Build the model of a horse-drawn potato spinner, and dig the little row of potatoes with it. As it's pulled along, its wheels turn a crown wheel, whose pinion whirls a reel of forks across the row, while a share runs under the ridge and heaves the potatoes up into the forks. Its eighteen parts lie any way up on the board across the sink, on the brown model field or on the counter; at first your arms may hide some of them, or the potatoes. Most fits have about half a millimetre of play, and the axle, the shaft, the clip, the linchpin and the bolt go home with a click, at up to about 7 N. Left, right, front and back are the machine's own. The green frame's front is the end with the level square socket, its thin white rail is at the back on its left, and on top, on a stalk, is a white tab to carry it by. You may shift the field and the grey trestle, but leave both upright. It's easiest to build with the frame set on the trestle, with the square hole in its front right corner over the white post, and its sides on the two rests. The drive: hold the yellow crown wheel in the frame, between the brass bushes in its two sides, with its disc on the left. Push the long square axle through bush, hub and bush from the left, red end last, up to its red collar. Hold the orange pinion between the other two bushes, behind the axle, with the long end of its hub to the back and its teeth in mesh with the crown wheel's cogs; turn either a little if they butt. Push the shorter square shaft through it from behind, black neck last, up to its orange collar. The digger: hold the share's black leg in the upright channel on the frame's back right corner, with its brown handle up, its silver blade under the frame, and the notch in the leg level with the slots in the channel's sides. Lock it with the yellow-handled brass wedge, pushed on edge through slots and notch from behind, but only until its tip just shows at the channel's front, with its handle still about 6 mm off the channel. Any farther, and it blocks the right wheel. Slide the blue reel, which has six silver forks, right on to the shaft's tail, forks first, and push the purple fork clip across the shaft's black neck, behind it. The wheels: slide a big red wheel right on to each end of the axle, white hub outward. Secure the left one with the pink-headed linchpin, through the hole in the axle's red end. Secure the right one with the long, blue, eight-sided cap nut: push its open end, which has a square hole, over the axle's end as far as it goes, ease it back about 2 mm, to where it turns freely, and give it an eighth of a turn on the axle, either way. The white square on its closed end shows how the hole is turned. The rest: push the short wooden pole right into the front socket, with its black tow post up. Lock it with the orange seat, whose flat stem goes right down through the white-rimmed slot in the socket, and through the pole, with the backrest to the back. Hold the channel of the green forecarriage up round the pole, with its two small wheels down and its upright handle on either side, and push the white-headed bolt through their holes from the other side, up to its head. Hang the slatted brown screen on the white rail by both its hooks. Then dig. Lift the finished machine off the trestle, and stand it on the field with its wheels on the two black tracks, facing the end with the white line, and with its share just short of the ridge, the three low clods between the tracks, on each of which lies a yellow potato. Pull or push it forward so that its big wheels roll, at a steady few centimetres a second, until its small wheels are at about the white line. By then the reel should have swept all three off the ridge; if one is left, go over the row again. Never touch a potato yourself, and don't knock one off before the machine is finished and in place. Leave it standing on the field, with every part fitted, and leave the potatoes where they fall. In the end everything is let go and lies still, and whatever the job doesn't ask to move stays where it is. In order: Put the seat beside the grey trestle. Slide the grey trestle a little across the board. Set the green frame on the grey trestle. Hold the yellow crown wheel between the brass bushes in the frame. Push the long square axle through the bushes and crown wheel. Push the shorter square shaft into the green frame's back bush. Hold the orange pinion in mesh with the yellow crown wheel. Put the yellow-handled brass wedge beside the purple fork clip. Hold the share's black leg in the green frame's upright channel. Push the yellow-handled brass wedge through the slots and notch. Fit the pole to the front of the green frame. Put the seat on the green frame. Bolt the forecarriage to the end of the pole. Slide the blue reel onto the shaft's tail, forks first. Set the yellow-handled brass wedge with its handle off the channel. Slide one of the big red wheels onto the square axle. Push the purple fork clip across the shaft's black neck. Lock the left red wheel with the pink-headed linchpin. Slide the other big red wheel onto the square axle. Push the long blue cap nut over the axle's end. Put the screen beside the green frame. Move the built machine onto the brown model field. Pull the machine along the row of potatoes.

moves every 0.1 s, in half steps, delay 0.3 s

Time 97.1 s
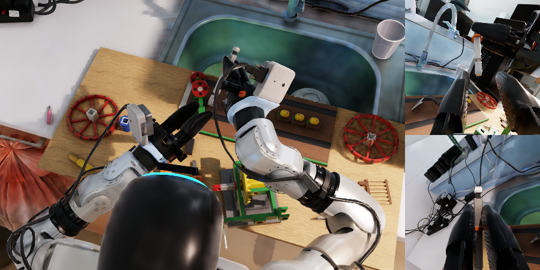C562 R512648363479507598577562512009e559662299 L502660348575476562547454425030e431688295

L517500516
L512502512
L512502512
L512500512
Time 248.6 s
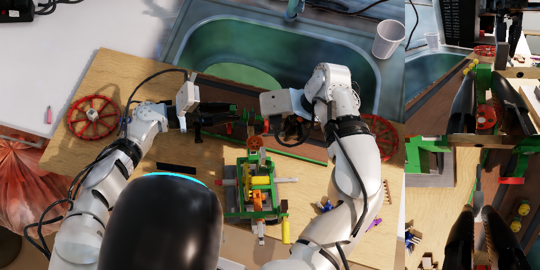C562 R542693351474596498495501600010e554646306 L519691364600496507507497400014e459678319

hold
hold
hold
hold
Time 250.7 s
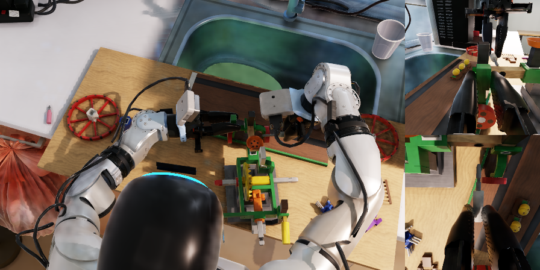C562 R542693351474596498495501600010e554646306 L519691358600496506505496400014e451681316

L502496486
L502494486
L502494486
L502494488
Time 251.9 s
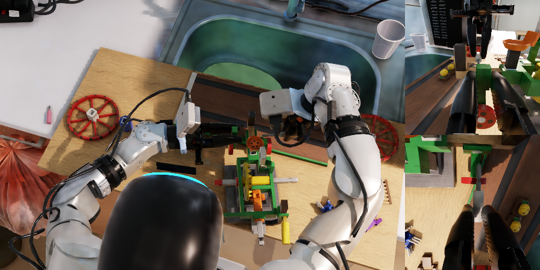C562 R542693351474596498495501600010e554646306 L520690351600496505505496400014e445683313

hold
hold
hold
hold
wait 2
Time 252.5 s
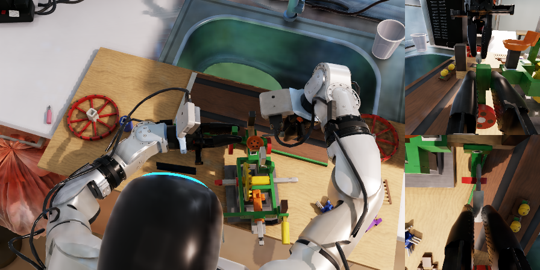C562 R542693351474596498495501600010e554646306 L520690351600496505505496400014e445683313

R496500499498500502491 L500498500
R493502497496500503491 L500498500498502500490
R489502496
R483502497
R488502498 L501498504
R494502499 L501498504
hold
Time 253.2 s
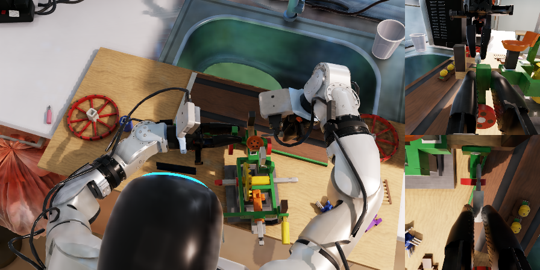C562 R541694351473596497495502600010e554646306 L520689351600496505505496400014e445683313

hold
hold
hold
hold
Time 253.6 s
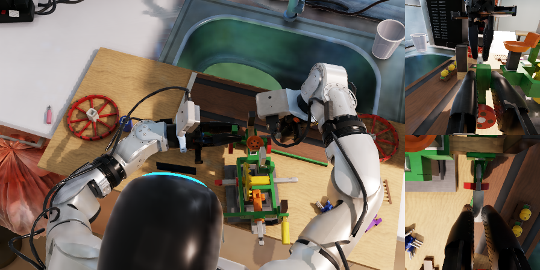C562 R540694351473596497495502600010e554646306 L520689352600496505505496400014e445683313

R496500501498500502491
R496500499
R498500500
R496498499
R496498499
R494498499
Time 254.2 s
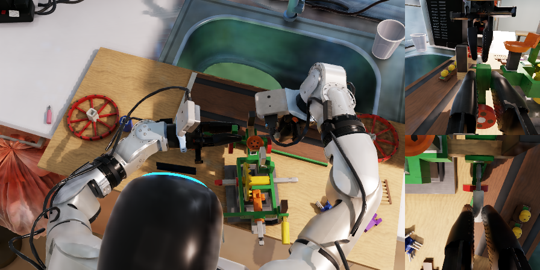C562 R540694351472596496496502600010e554646306 L520689352600496505505495400014e445683313

R494498501e496486501
R494498501e496484501
R493502497
R495504497
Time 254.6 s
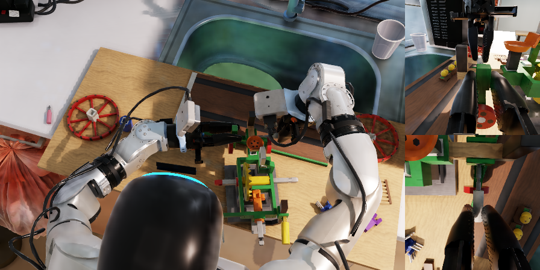C562 R539694351472596496496503600010e554646306 L520689352600496505505495400014e445683313

R496500499
R498500498
hold
hold
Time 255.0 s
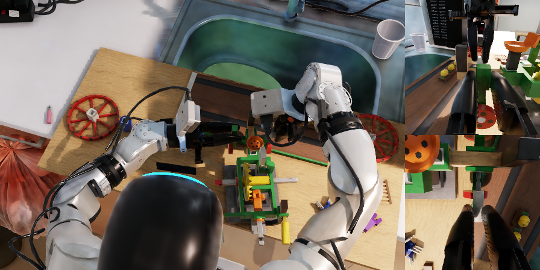C562 R538694351472596496495503600010e553644307 L520689352600496505505495400014e445683313

hold
hold
R496500499 L500498498
R494500499 L499498496
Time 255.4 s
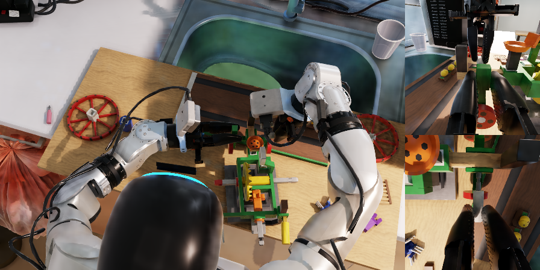C562 R537693351472596496496503600010e553644307 L520689352600496505505495400014e445683313

R488500500
R486502500
R486502498
R482502499
R480500499500496502491
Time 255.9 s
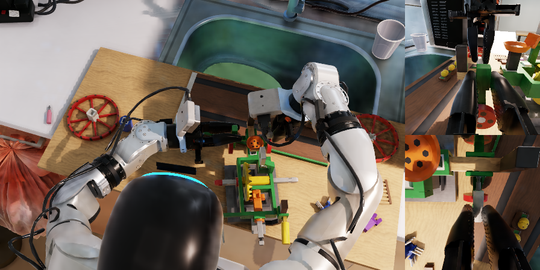C562 R536693351472596496496503600010e553644307 L520689352600496505505495400014e445683313

R482500499
R480500499501496504491
R476500500501494504491e491488506
R480500499501494504491e489486506
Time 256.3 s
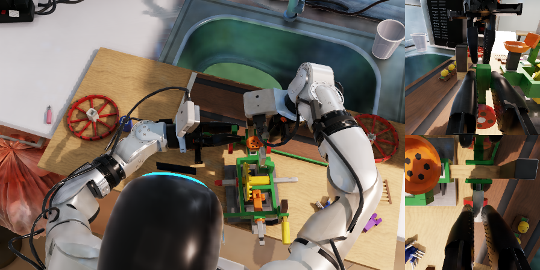C562 R534693351472596496496503600010e553643307 L519689352600496505505495400014e445683313

R486500500
R488500498
R488500500
R488500500
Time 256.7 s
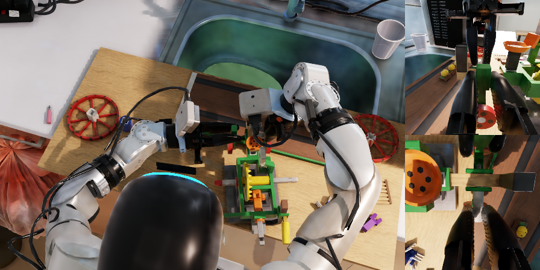C562 R533693351472596496495502600010e552642307 L519689352600496505505496400014e445683313

R488500500
R488500500
R490498500
R490498500
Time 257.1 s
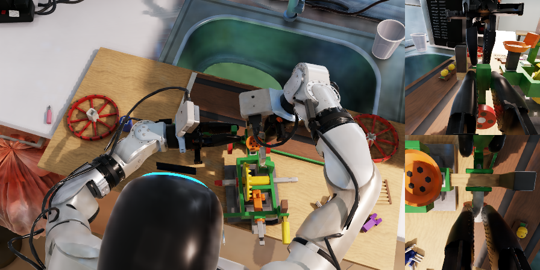C562 R532693351471596496495502600010e552642307 L519689352600496505505496400014e445683313

R496500499500498502491
R500502500500500500491 L502500500
R500502500500500500516 L502500500498500500516
R500502500500500500516 L502500500498500500516
R500502500500500498511 L500502500498500500512
R508502501 L495508505
R508502501 L495508505
R508500501 L496508503
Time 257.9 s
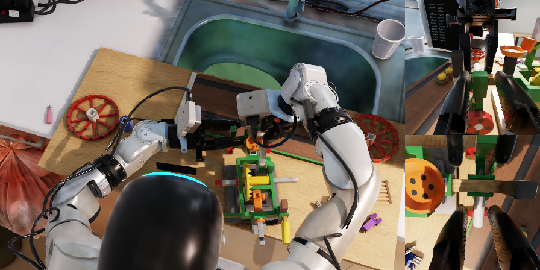C562 R531694350471595495493503600024e552642308 L520688351600494504504496400027e445683313

R506500501 L498504502
R506492501 L480504501
R509482503 L464506500
R516466497500504502500 L453502498
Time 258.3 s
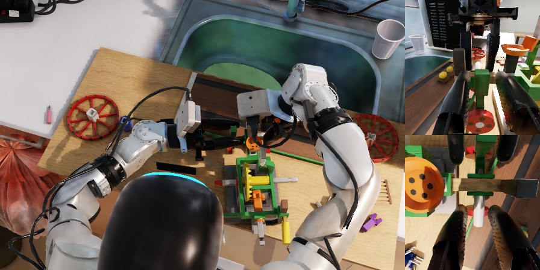C562 R531694350471596496494503600024e552641307 L520688351600495504504495400028e445683313

R523454490501506504500 L455496495
R537458468504518512500 L471492497
R544466448505528519500 L489492498
R557484426508538525525 L498494498
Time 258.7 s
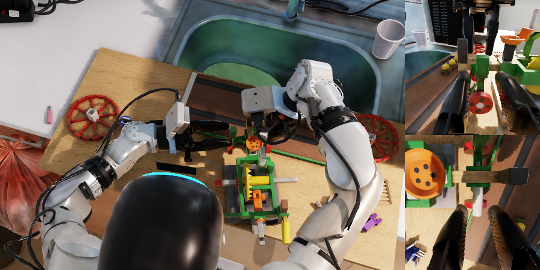C562 R534690350472596497496502600024e554640305 L514690351600497505505494400028e442682312

R556502412509542529525e567486378 L498496500
R557518405509546531513 L498496500
R556530406507546533500
R556542412509544533500
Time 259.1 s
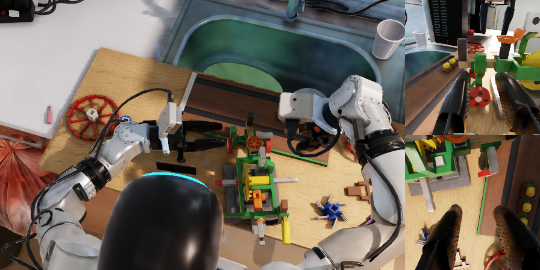C562 R547684341463592510519497598042e564636291 L511690351600496504504494400028e440682311

R557544418511544533500
R553546426513540528500
R552546433512538526500
R532530460509524517500
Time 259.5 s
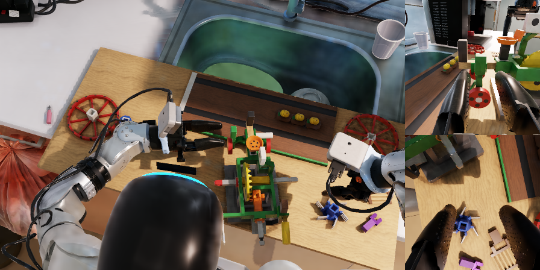C562 R560690323454584528550498587049e571635270 L511689351600496505504495400028e440682311

R516512483506512509500
R504502497
R503504495
R501504494
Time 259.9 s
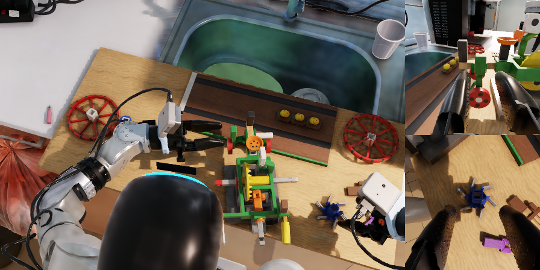C562 R568697313450576542565501576049e570635263 L511689351600495505504495400028e439682311

R499504494
R499504496
hold
hold
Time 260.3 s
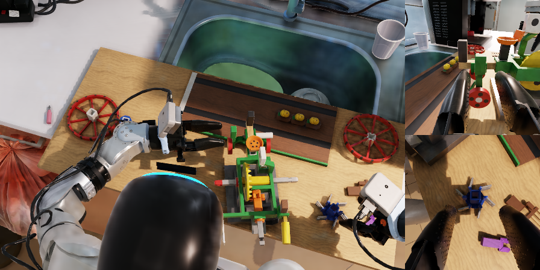C562 R568697313450575543566500575049e570635262 L511689351600495505504495400028e439682311

hold
hold
R498506502500500500484
R495510505500500498484
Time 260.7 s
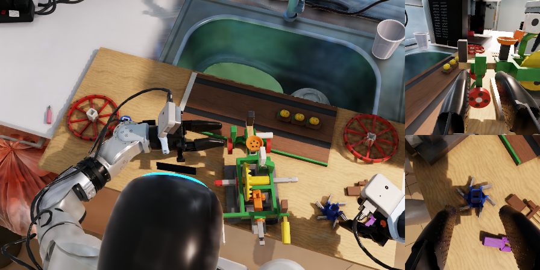C562 R568697313450575543566501575049e570636263 L511689351600495505504495400028e439682311

R489516510500502498491
R486524512
R484528511
R487524510
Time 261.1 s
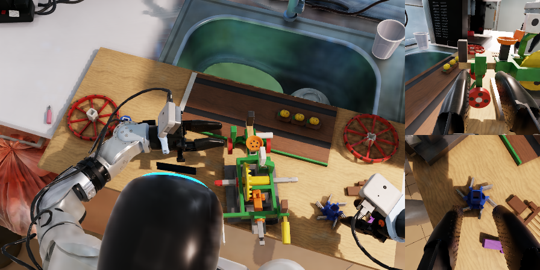C562 R568698314450575543566501575034e571636263 L511689351600495505504495400028e439682311

R489518508
R493514505
R494514503
R494514503
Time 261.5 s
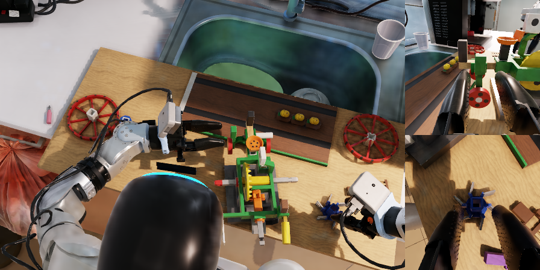C562 R565702316451575544567501574033e571637266 L511689351600495505504495400028e439682311

R493514505
R493514505
R494510503
R498504500500500500467
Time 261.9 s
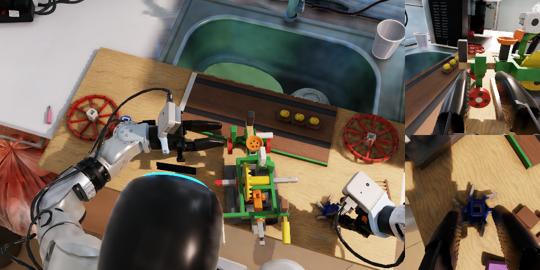C562 R564704317451575543567501574033e571638267 L511689351600495505504495400028e439682311

R500502500500500500467
R500500500500500500482
R500500500500500500485
R500500498498500500485
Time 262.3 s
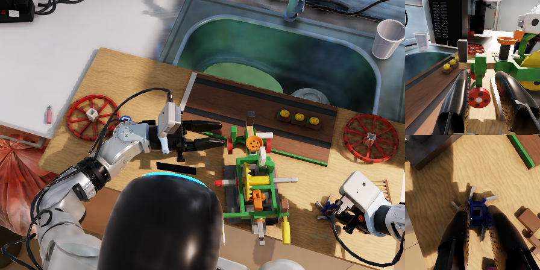C562 R563706318451575543567501574017e572639268 L511689351600495505504495400028e439682311

R500500498498500500485
hold
hold
hold
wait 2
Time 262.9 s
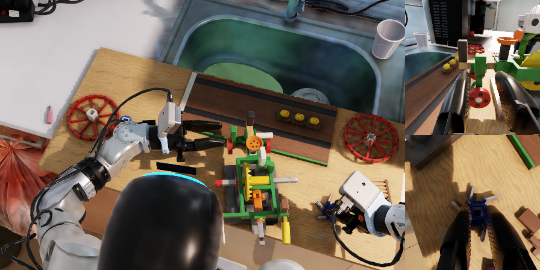C562 R563706318451575543567501574015e572639268 L511689351600495505504495400028e439682311

hold
R503478493
R506456487
R508440485
R504438487
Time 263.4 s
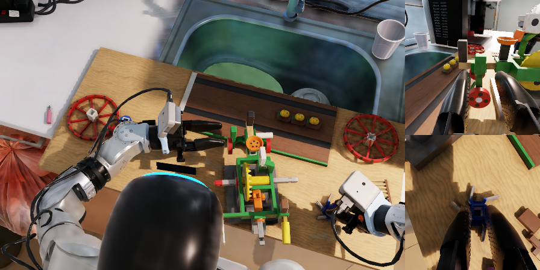C562 R563705318451576543567501574015e571638268 L511689351600495505504495400028e439682311

R499460494
R496482501
R496494503
R499496504
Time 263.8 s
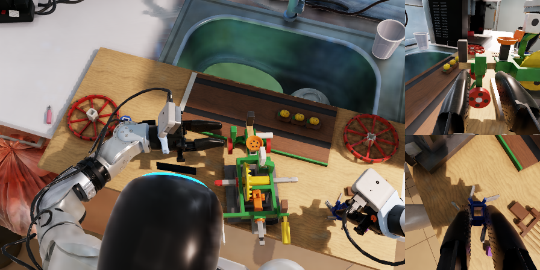C562 R565696315451576544569502573015e570635262 L511689351600495505504495400028e439682311

R499496504
R499496504
R499496504
hold
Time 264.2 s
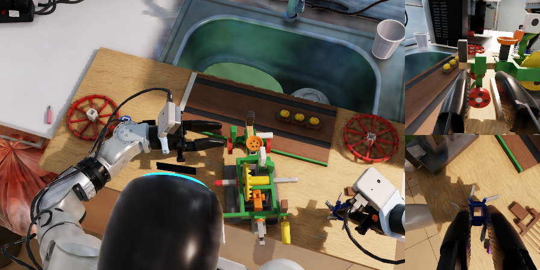C562 R565695314451576543568503573015e570634261 L511689351600495505504495400028e439682311

hold
hold
Re501508494
Re501526480
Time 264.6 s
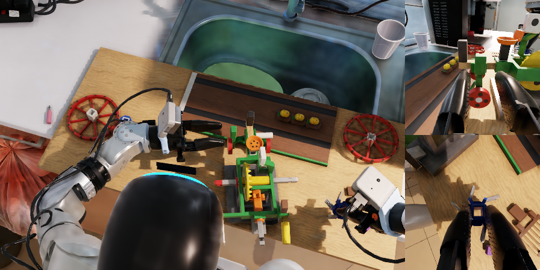C562 R564694315451576543567502574015e570635261 L511689351600495505504495400028e439682311

R503508491
R506530473486506502490e501522484
R502538465482504503490e500516490
R501520484490502502490
R499526480488500500490
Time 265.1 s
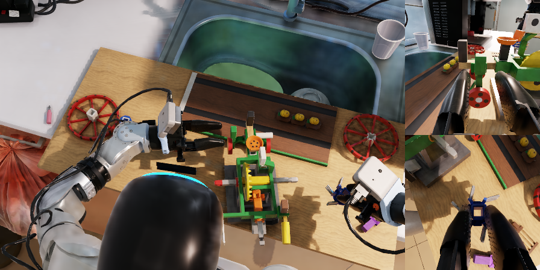C562 R564691318451573548567496574015e570636259 L511689351600495505504495400028e439682311

R499506496
hold
R496498503
R496498503
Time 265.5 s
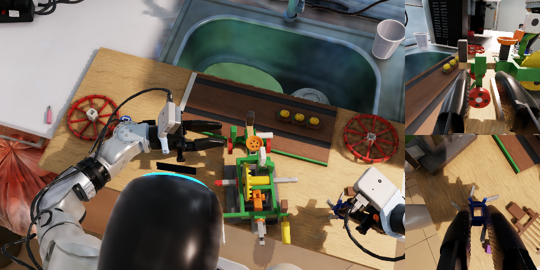C562 R565694315451576544568501573015e570637258 L511689351600495505504495400028e439682311

R498496502
R499496504
R499498504
R498498502
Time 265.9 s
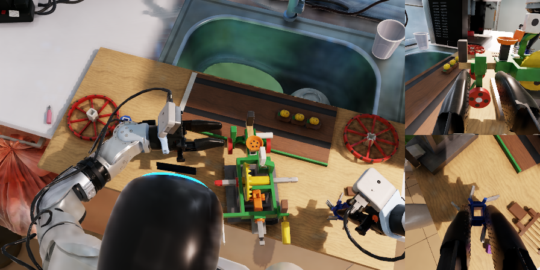C562 R565695314452576544568501573015e570638258 L511689351600495505504495400028e439682311

hold
hold
hold
hold
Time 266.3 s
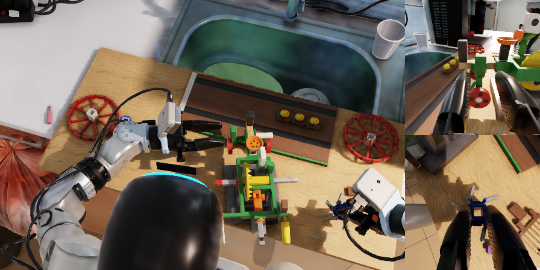C562 R565695314451576544568501574015e570638258 L511689351600495505504495400028e439682311

hold
hold
hold
hold
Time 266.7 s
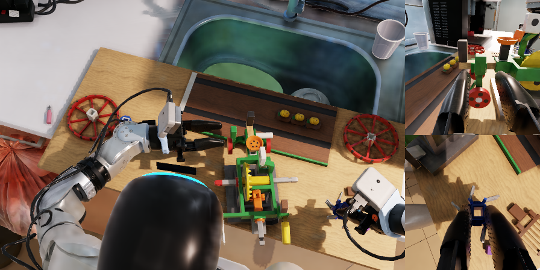C562 R565694315451576544568501574015e570638258 L511689351600495505504495400028e439682311

R502500502e500498502
R505498503501498496490e501498504
R509496507503496491490e501496506
R512494512506494487490e501494508
R517490519509490482490e502492510
R520486523513488478490e500492512
R521484529514484473490e500490514
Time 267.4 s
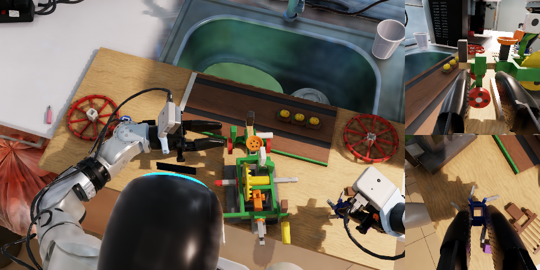C562 R565694315453577544567498575015e570637258 L511689351600495505504495400028e439682311

R520480533518482471490e501490516
R517476542519478470490e501490520
R513474544521476470490e501492520
R508474547523472468490e502494524
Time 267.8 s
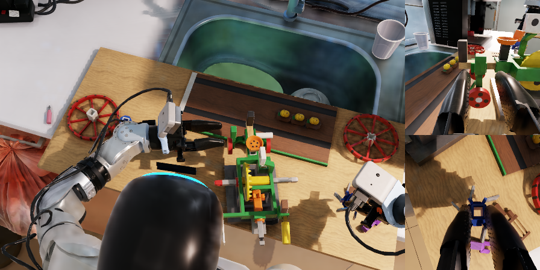C562 R569692319460580545559485579015e570636260 L511689351600495505504495400028e439682311

R502474548525470469490e502498522
R494476550526466471490e502502526
R484476551526464473490e504506526
R477470556531462477490e504510526
